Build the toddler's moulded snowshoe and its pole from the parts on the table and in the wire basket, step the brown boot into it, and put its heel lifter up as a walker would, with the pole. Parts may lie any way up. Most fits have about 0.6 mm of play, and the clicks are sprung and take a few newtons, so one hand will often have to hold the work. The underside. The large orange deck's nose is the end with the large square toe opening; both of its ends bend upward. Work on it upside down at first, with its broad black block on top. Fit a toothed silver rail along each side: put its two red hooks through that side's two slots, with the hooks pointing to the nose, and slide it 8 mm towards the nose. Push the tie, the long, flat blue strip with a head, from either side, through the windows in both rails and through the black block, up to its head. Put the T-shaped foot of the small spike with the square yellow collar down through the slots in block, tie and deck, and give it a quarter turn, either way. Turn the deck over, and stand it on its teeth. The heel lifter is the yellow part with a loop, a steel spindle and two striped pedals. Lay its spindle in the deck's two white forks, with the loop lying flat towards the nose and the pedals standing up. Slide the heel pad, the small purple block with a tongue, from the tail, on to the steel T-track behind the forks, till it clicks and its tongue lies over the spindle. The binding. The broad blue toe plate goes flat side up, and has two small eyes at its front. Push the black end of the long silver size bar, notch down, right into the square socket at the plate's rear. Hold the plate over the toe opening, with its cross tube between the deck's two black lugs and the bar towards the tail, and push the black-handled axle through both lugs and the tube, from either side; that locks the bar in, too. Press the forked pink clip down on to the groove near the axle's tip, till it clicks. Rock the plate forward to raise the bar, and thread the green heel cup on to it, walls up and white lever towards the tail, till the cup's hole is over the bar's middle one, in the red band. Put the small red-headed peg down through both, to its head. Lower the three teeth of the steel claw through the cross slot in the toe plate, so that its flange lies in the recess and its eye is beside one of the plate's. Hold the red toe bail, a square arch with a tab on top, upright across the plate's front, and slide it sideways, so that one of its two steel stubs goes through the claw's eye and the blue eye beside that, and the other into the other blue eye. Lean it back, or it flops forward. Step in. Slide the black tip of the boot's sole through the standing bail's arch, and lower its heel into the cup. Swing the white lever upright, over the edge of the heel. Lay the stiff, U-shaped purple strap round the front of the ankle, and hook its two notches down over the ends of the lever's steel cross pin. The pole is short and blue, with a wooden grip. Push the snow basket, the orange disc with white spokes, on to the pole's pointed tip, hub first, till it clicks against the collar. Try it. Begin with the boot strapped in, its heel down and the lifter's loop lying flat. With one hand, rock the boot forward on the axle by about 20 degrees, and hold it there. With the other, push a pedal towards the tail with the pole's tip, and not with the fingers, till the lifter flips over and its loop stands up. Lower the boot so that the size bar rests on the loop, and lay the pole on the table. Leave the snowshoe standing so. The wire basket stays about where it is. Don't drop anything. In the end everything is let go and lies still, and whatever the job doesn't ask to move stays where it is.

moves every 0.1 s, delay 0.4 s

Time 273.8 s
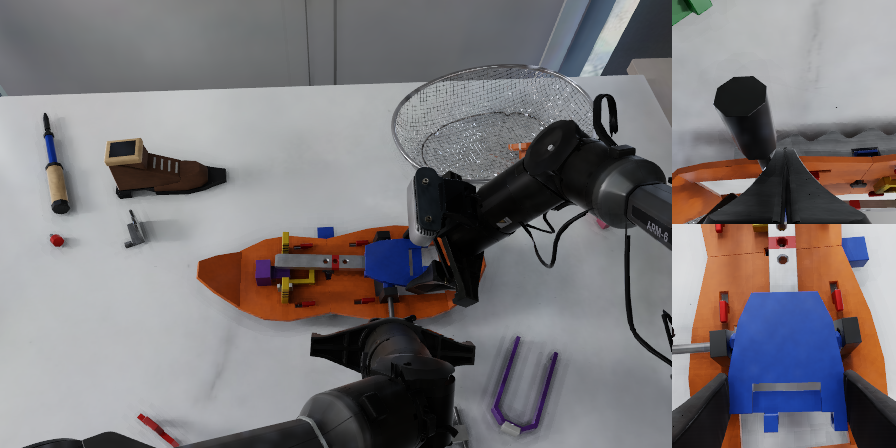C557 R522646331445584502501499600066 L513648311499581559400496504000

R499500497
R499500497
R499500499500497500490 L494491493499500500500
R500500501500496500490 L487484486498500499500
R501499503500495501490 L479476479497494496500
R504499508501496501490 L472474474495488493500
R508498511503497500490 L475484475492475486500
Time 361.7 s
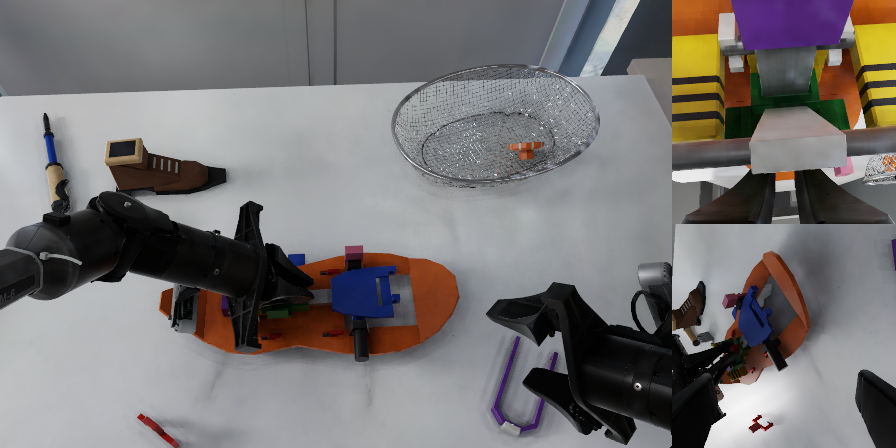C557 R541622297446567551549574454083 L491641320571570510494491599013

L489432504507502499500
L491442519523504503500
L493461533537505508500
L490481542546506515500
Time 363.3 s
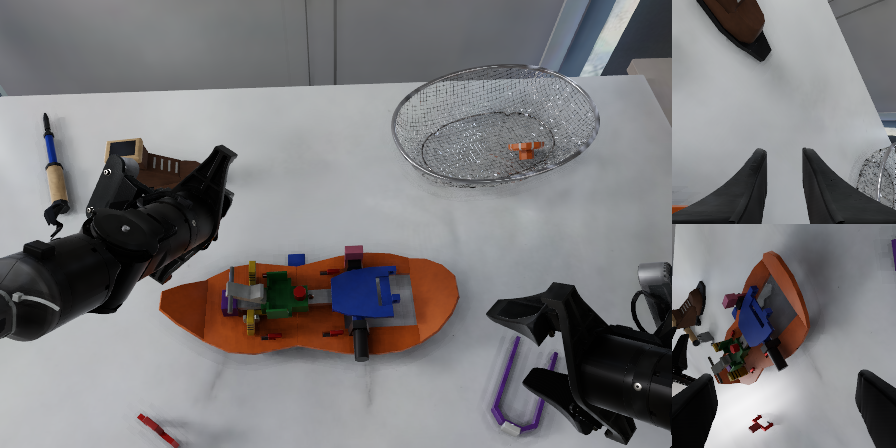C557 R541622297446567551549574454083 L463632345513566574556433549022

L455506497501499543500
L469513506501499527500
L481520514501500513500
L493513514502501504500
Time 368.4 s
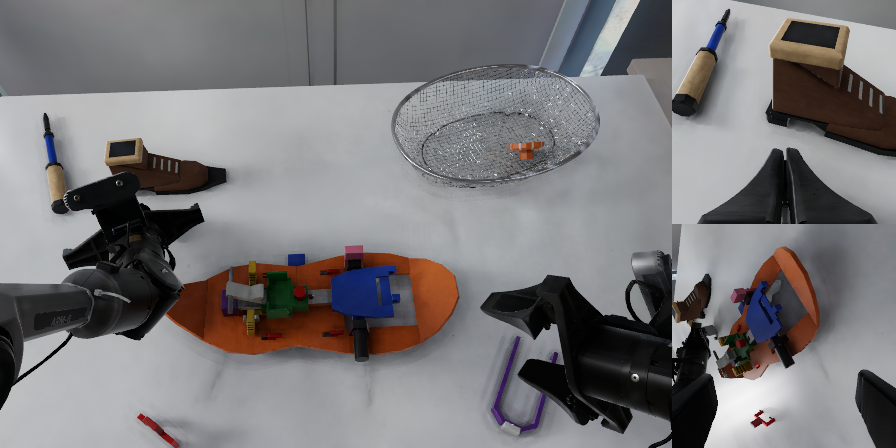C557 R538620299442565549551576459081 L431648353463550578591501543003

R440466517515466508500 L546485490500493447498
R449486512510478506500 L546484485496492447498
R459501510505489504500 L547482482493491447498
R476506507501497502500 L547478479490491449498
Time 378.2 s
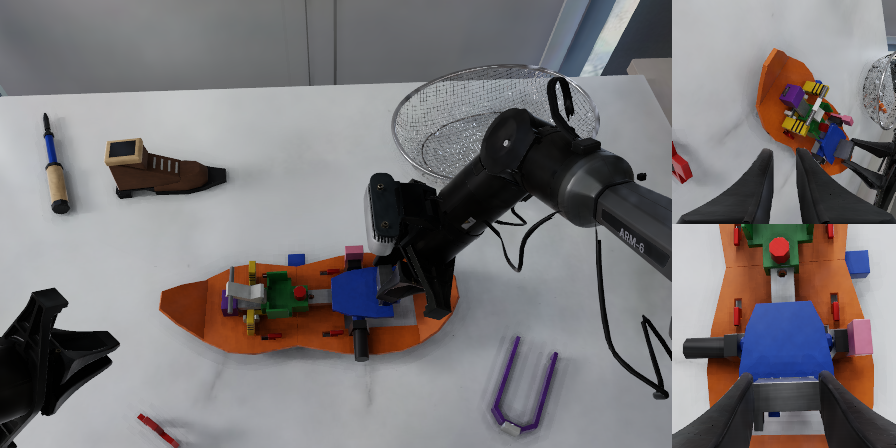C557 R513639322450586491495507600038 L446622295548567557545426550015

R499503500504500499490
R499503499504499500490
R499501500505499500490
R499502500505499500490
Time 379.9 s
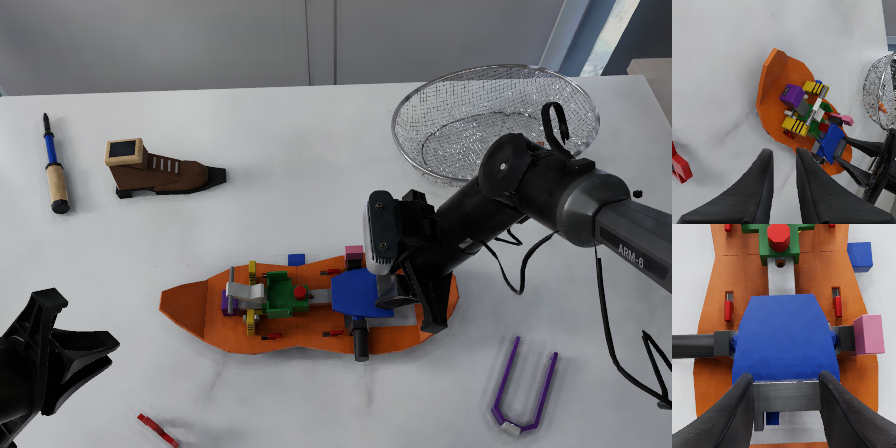C557 R512643322450587497495501600038 L446622295548567557545426550015

hold
R500500500500500500514
R500500500500500500509
R500500500500500500507
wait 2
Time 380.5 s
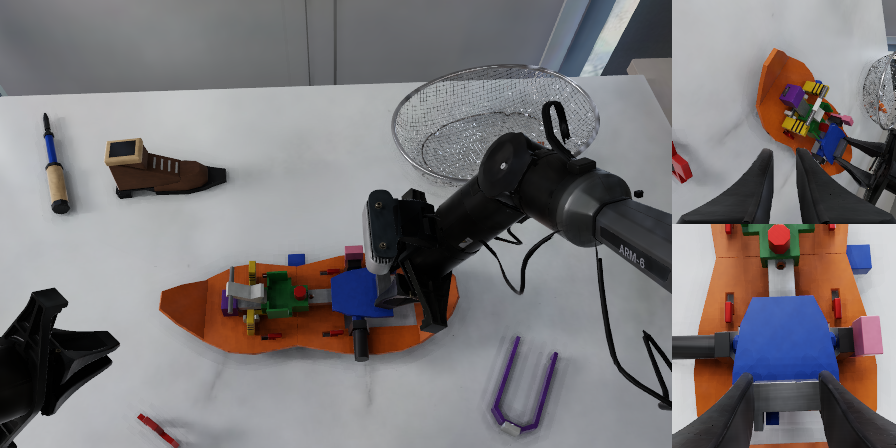C557 R512643322450587498495500600038 L446622295548567557545426550015

hold
R508490500 L491498500500498500500
R515480500 L483495501500495499500
R522464499498501499495 L471492499500492499500
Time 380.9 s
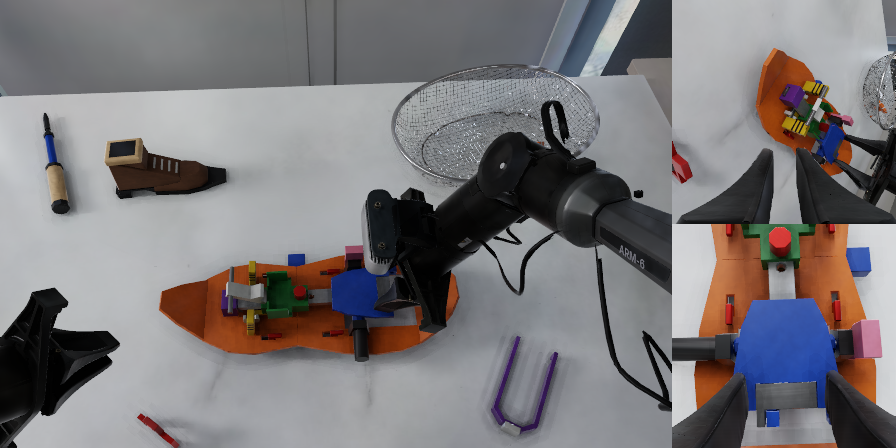C557 R512642322450587498495500600046 L446622295548567557545426550015

R527452498498502498495 L464489496501490499500
R498467490496510491490 L461487493501489500500
R468488483494518485492 L460487491501488500500
R440506476495524484487 L467489490500490500500
R428513473498527485491 L474491490500492500500
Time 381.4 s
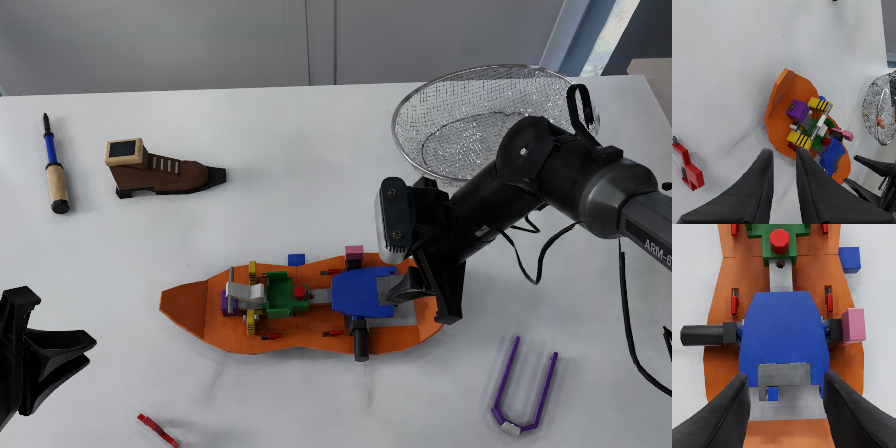C557 R516636322450587498495499600043 L439621295544567560540426554015

R426509472503527491495 L486493494501497500500
R426506471506527496500 L495493497
R427504467507524503500 L500494500
R427502464508522507500 L502494500
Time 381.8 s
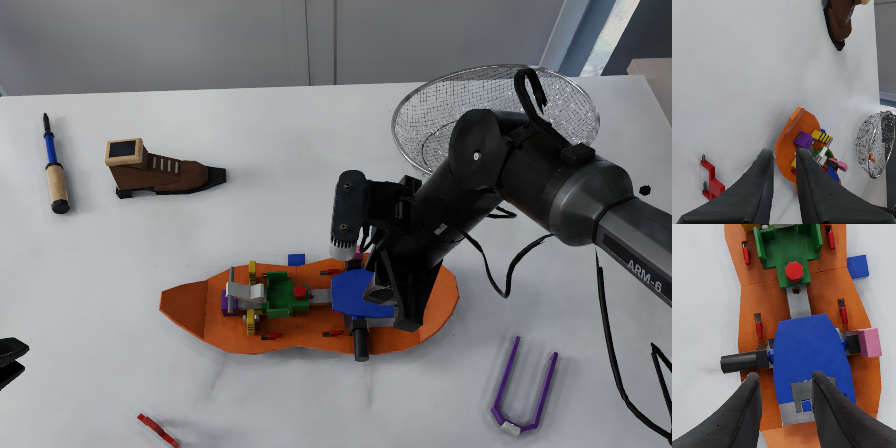C557 R506631315465593501512503599028 L426619292534568565532426560015

R430500458506518511500 L502495501
R432501453505516513500 L502495501
R442508457502512512500 L501495501
R451515464501509511500 L501496501
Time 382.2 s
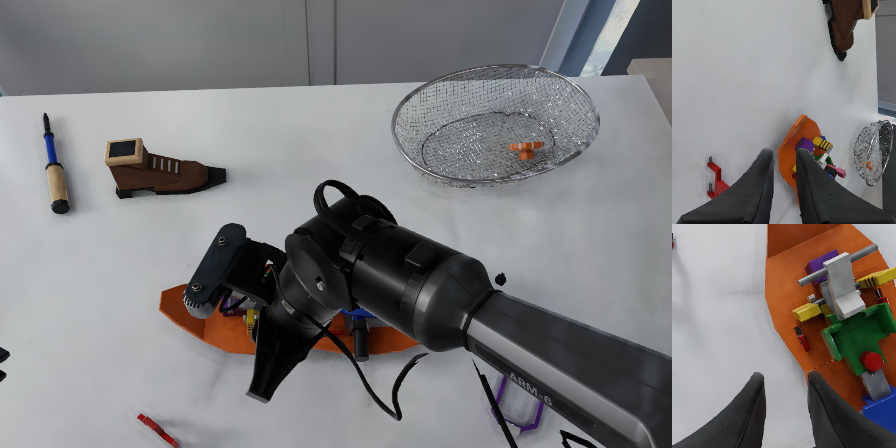C557 R481632302471594515537496593026 L424618291533568566529426561015

R469526483500506507500 L500498500
R483533499500504503500
R493526506
R498516506
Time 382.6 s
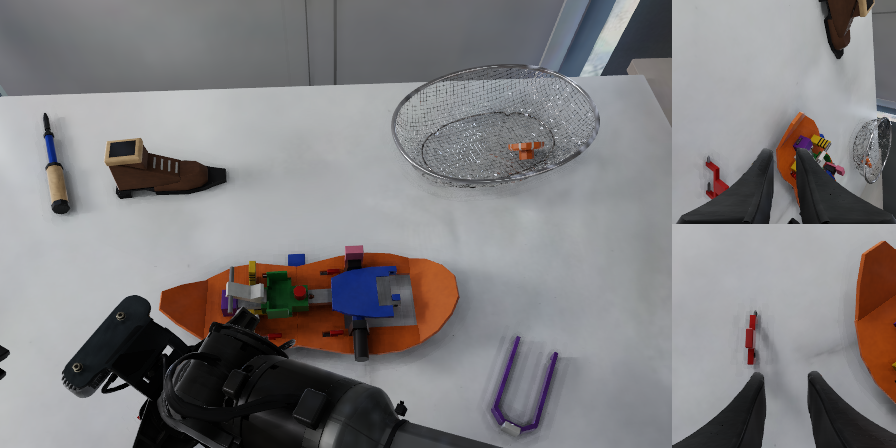C557 R460632285462589525551498586026 L424617291533567566531426560015

R500507505
R500504504
R500504504
R501503503
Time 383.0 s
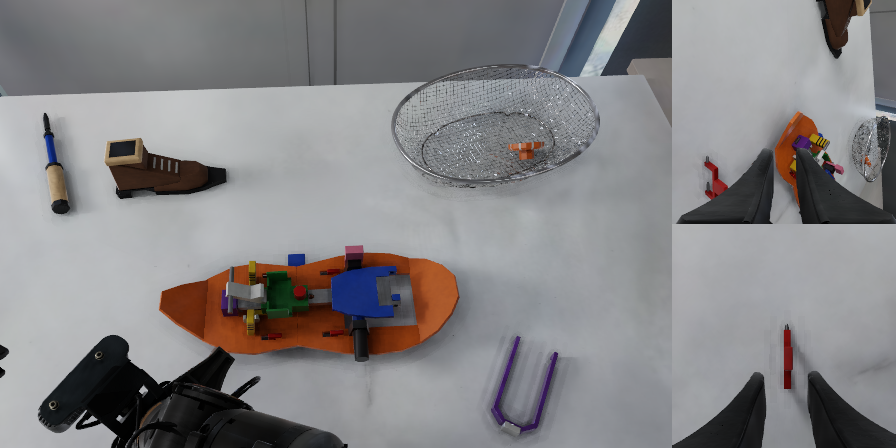C557 R454640282459588526554500584026 L424617291534567566531426559015

R501503502
R501502501
hold
hold
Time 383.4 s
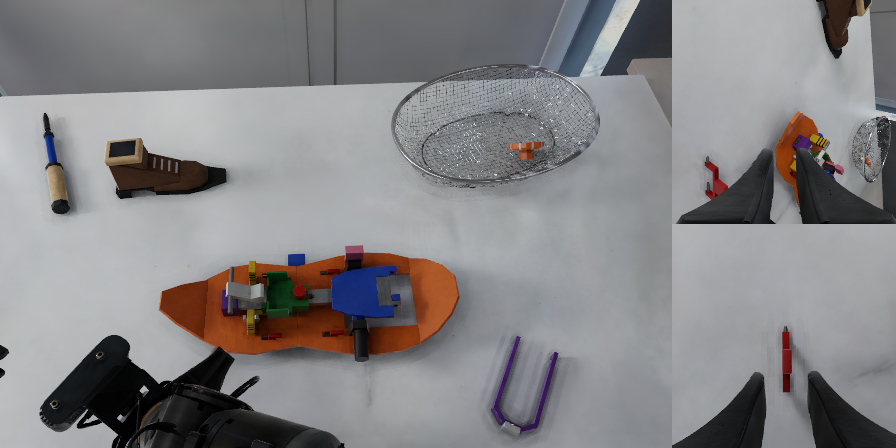C557 R454641282459587527554500584026 L424617291533567566531426559015

hold
hold
R497509501
R495516502
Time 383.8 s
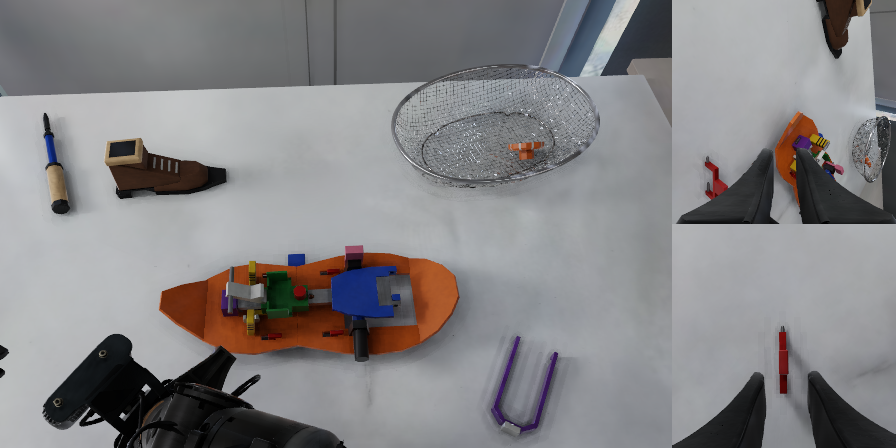C557 R454641283459587527555500584026 L424617291533567566531426559015

R494520503500501501500
R495515503
R495510503
R495507503
R495506504
R494506504
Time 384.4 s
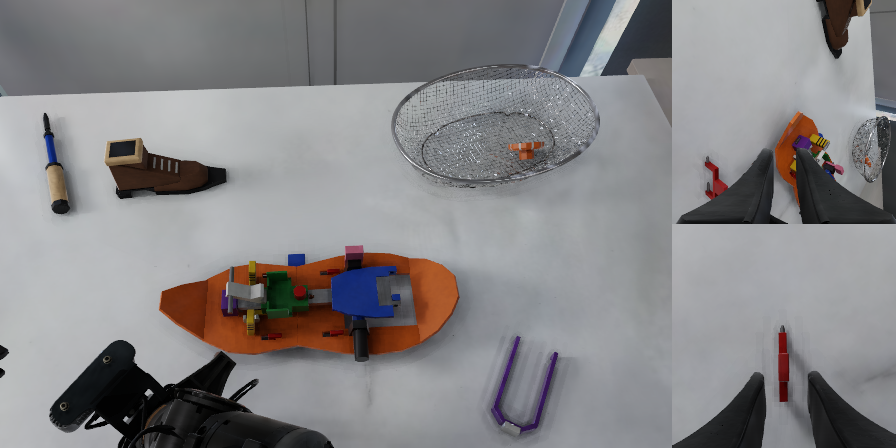C557 R453647283460588527555500584026 L424617291533567566531426559015

R492504505
R492502504
R493500504
R494499503
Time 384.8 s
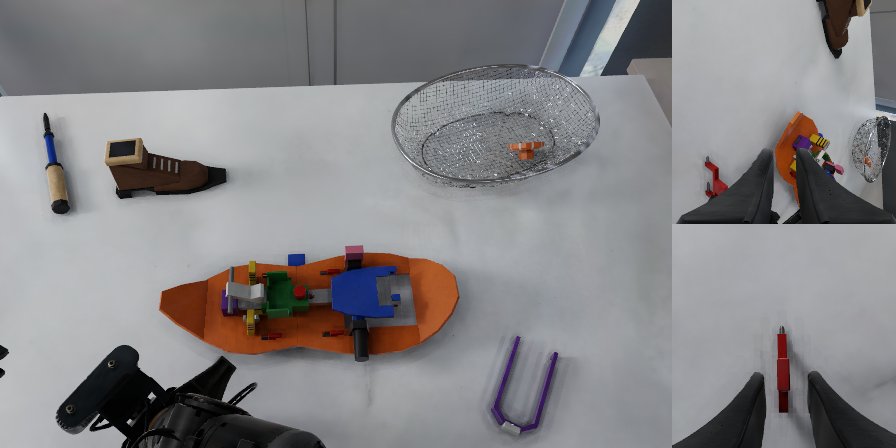C557 R453651284460588527555500583026 L424617291533567566531426559015

R495497502501500502474
R495496502501500502474
R496496501501500501488
R497497501500500501494
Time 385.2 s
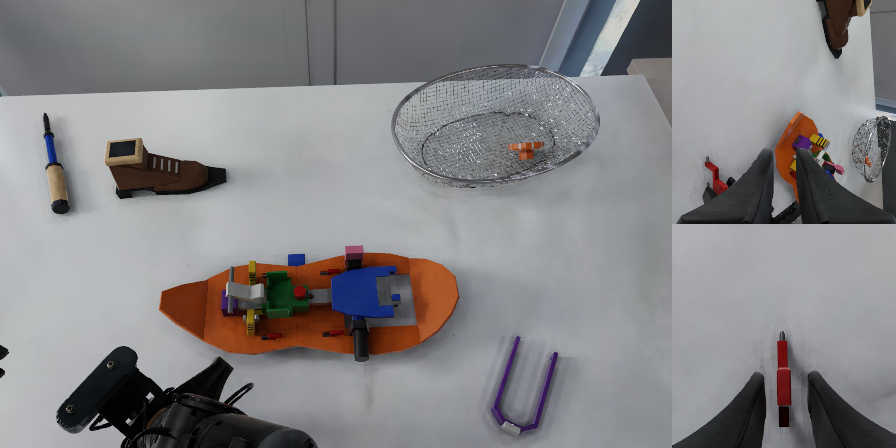C557 R451653285460588527555500583026 L424617291533567566531426559015

R497497501500500501494
R497497500500499501494
R498497500
hold
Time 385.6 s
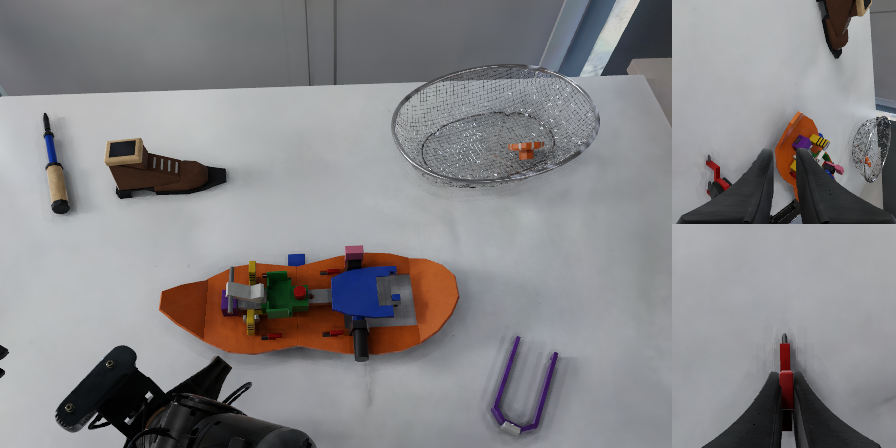C557 R451653285460587527555500583007 L424617291533567566531426559015

hold
hold
hold
R500486500
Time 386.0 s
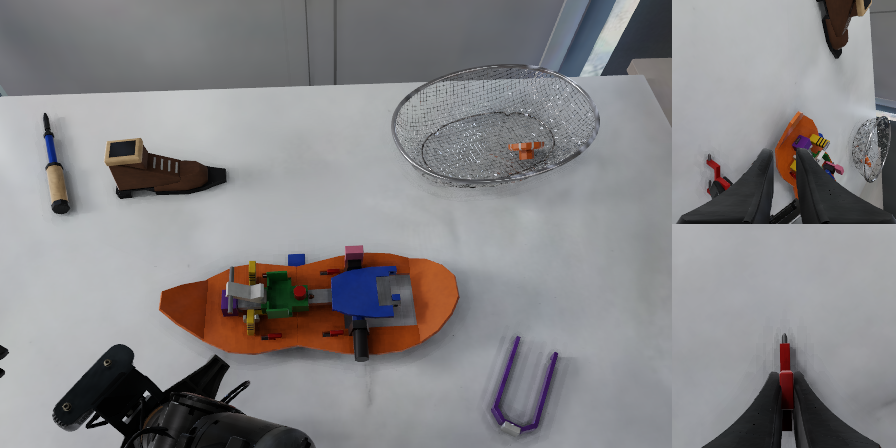C557 R450652285459587527555500583006 L424617291533567566531426559015

R501472501
R506450504500502500494
R510432506500504500494
R532434523500513501494
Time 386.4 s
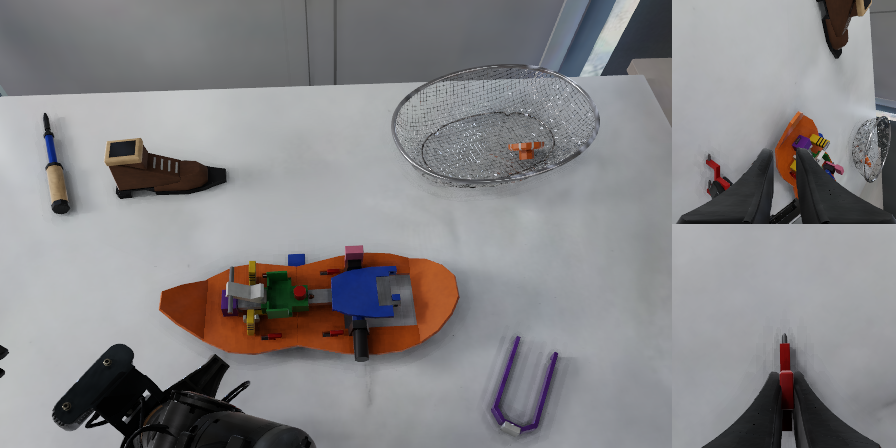C557 R450652285459587527555500584007 L424617291533567566531426559015

R553444538500521501494
R572461547500528501494
R583474549500532500494
R588486545500533499494
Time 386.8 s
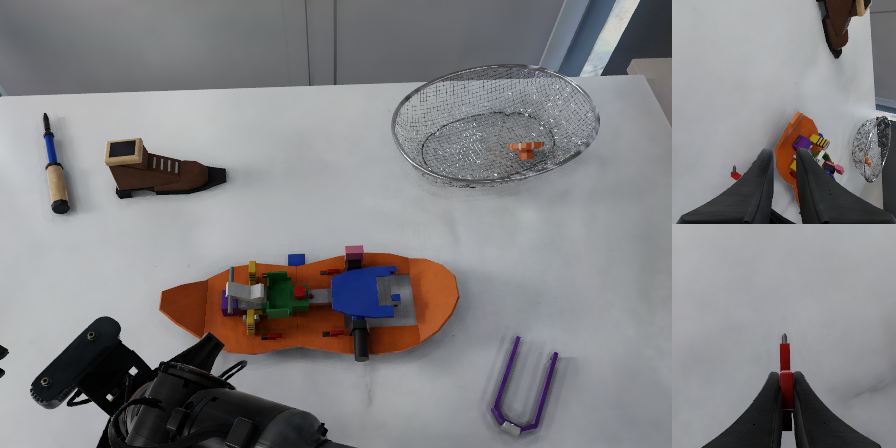C557 R451637287459587528557500582007 L424617291533567566531426559015

R590493541499534499494
R592504535499534499494
R594512531498534499494
R588520523498532499494
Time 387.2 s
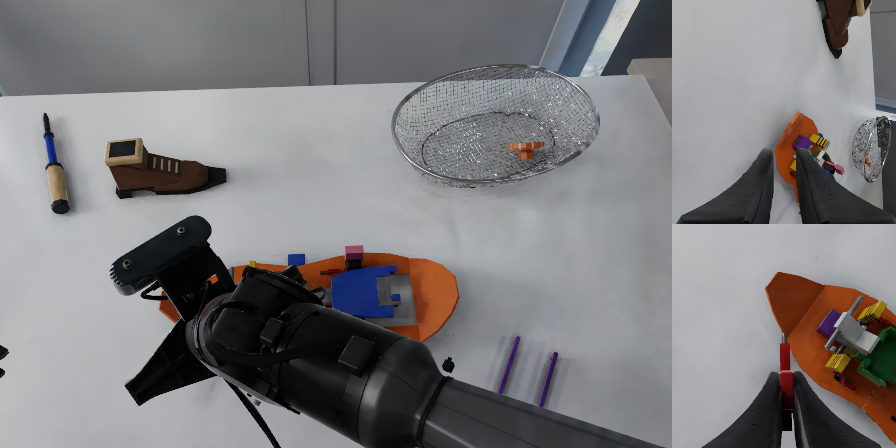C557 R471623303466585540579502562007 L424617291533567566531426559015

R580524517499529499494
R549531509500518499494
R523536503501509500494
R505525501
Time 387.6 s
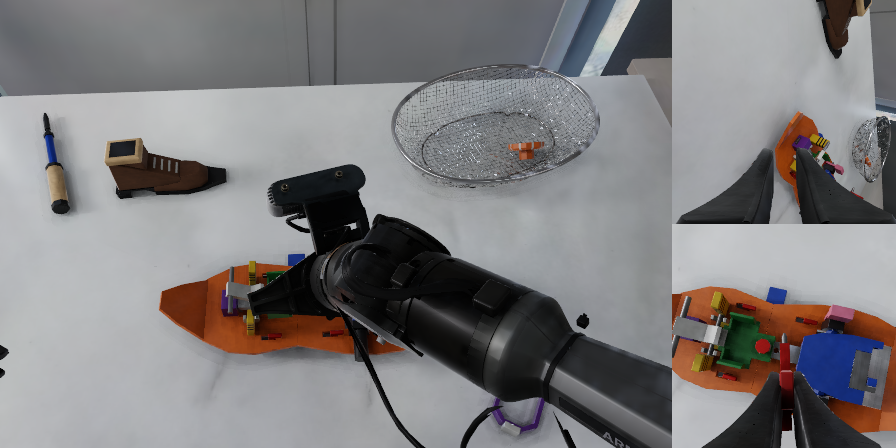C557 R501624316484587547596502528007 L424617291533567566531426559015

R500516499
R499507498
R500505498
R501505497
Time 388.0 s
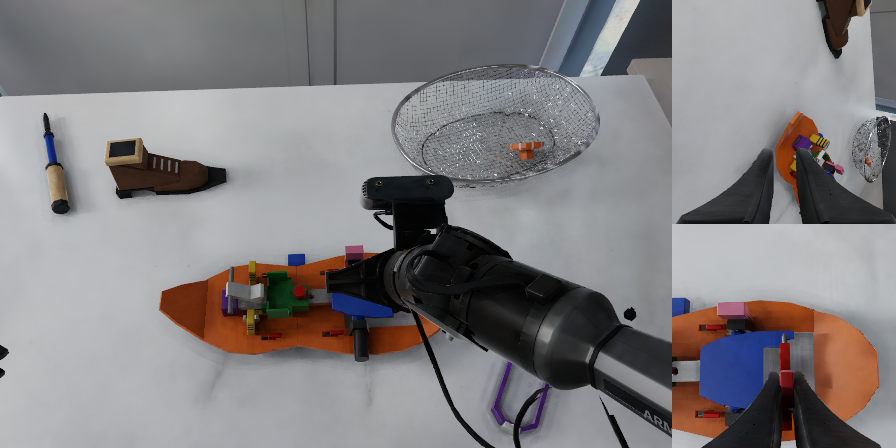C557 R517633320495587549600502507007 L424617291533567566531426559015

R501505497
R501504497
R500503498
hold
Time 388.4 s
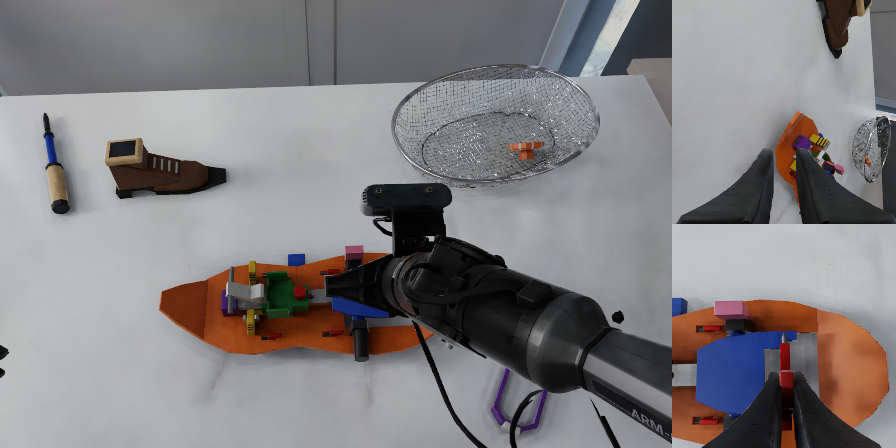C557 R516634321494586550600503506007 L424617291533567566531426559015

hold
hold
hold
R501502498
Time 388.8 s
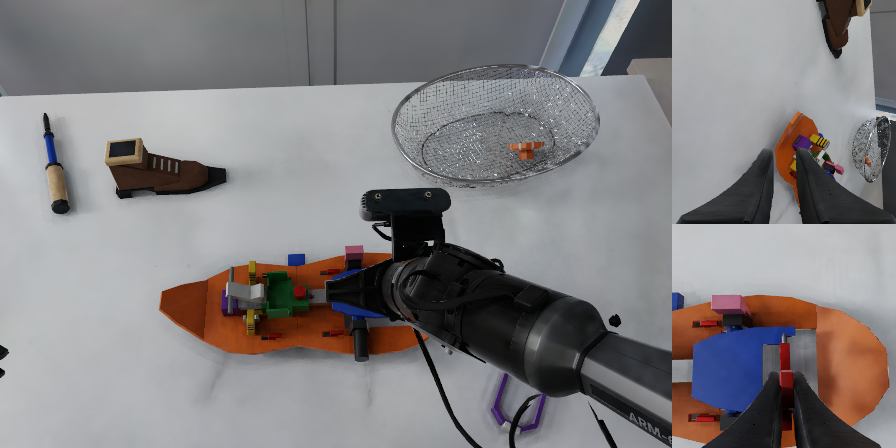C557 R517635320495587550600502507007 L424617291533567566531426559015

R501503496501500500494
R501505494502501500494
R501504494503501501494
R500501496503501501494
R499500499
R499500501
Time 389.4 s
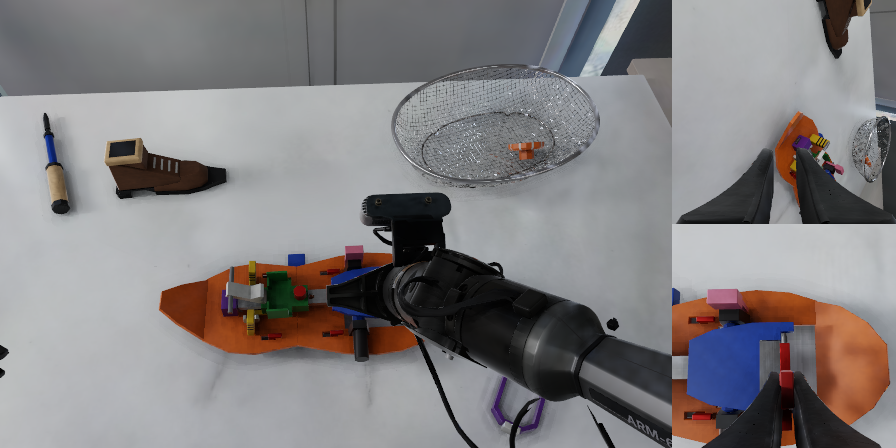C557 R517637319496587550600501507007 L424617291533567566531426559015

hold
R500502501
R500504501
R500504501
